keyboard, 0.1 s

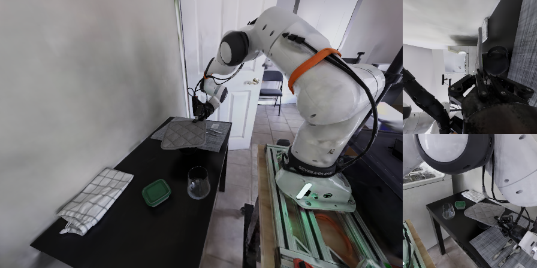R -48 350 670, -43 7 -90, 3 100 6, 9. Camera 481, -2 54 84, 100 4 0

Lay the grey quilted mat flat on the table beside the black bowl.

> a1 r16 q1 x9
